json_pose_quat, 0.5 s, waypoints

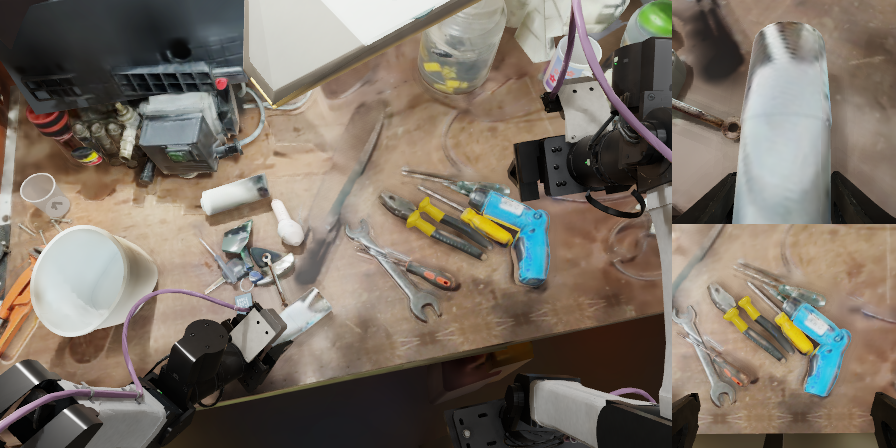R 275 -358 306, 48 0 -88, -2 -100 -1, 90. L 208 35 25, 41 -71 -57, -87 -50 0, 45. Camera -18 -19 857, 44 -9 -90, -20 -98 0
{"right": {"position": [0.275, -0.358, 0.306], "rotation": [0.005, -0.968, 0.011, -0.249], "gripper": 0.090}, "left": {"position": [0.208, 0.035, 0.025], "rotation": [0.232, 0.768, -0.443, 0.400], "gripper": 0.045}}

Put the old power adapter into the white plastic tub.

{"right": {"position": [0.275, -0.357, 0.306]}, "left": {"position": [0.208, 0.035, 0.035], "rotation": [0.233, 0.769, -0.447, 0.393], "gripper": 0.000}}
